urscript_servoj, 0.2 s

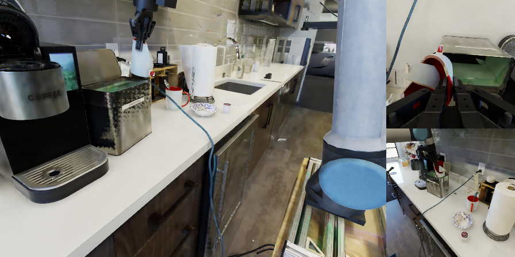R joints -185 -76 75 -102 -88 160, 657 91 335, 23 1 -97, -26 97 -5, 7. Camera 124 636 378, 45 -79 -41, -85 -52 6
servoj([-3.2204, -1.3292, 1.3105, -1.7799, -1.5385, 2.8003])
rq_move(233)

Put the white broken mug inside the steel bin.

servoj([-3.1548, -1.2882, 1.2688, -1.8200, -1.5385, 3.1636])
rq_move(254)
